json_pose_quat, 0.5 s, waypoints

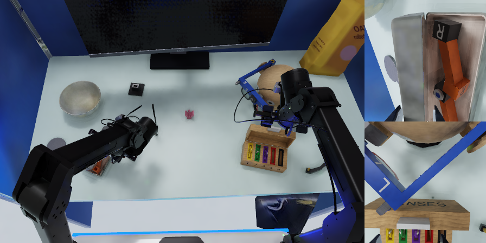R 349 -295 164, 27 -6 -96, -22 -98 0, 53. L 327 245 66, 28 67 -69, -29 -63 -72, 30. Camera -4 -5 864, 46 -1 -89, -2 -100 0
{"right": {"position": [0.349, -0.295, 0.164], "rotation": [0.016, 0.984, -0.107, 0.140], "gripper": 0.053}, "left": {"position": [0.327, 0.245, 0.066], "rotation": [0.387, -0.899, 0.191, -0.074], "gripper": 0.030}}

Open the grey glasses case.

{"right": {"rotation": [0.016, 0.984, -0.108, 0.140], "gripper": 0.054}, "left": {"position": [0.327, 0.245, 0.067], "rotation": [0.386, -0.899, 0.190, -0.077], "gripper": 0.011}}
